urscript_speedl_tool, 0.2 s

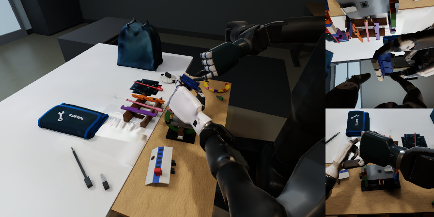R 111 315 547, -79 55 26, -37 -9 -92, 31, tips 9 88 177, 9 141 189, -6 89 119, -24 94 123, -44 99 121. L 89 339 543, 20 4 98, -85 -49 19, 62, tips -14 88 177, -13 170 180, 3 103 116, 23 104 115, 41 111 118. Camera 570, 0 63 77, 100 0 0

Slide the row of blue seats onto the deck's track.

speedl(in_tool([0.001, 0.003, 0.031, 0.00, 0.00, 0.00]), a=5) # right
rq_move(164) # right
set_thumb([0.000, 0.000, 0.000]) # right
set_index([0.000, 0.000, 0.000]) # right
set_middle([0.000, 0.000, 0.000]) # right
set_ring([0.000, 0.000, 0.000]) # right
set_little([0.000, 0.000, 0.000]) # right
speedl(in_tool([0.000, 0.000, 0.000, 0.00, 0.00, 0.00]), a=5) # left
rq_move(205) # left
set_thumb([0.000, 0.000, 0.000]) # left
set_index([0.000, 0.000, 0.000]) # left
set_middle([0.000, 0.000, 0.000]) # left
set_ring([0.000, 0.000, 0.000]) # left
set_little([0.000, 0.000, 0.000]) # left
